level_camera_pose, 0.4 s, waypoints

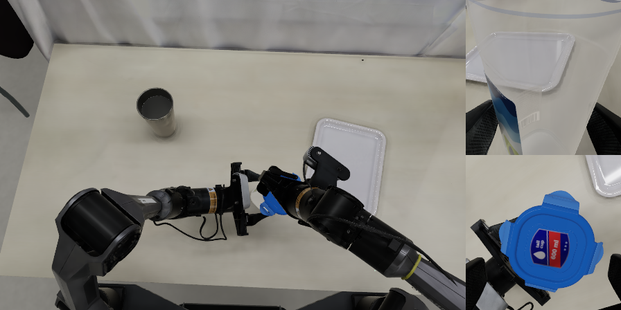R 110 683 164, -15 93 35, 81 31 -49, 98. L 79 812 191, 90 39 17, 9 21 -97, 73. Camera 912, 0 94 34, 100 0 0
R528671291485593535581531451098 L520703298590539517509521403073

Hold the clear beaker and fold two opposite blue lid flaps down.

R525671289482594529572533438099 L516701297590541517506527404055
